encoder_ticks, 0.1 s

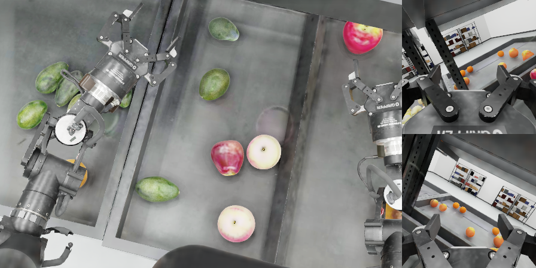R joints 35 3 83 31 -12 36 -5, 611 -169 360, 92 39 10, 30 -84 45, 87. L joints -16 6 -85 -65 -1 -23 15, 544 239 376, 93 -35 10, -29 -88 -39, 87. Camera 93 17 1297, 27 9 -96, 30 -95 0
2452,2077,2997,2406,1914,2459,1986,87,1864,2113,1080,1312,2037,1787,2219,87

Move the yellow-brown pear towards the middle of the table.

2452,2077,2997,2406,1914,2459,1986,87,1904,2196,1105,1242,2046,1848,2257,87
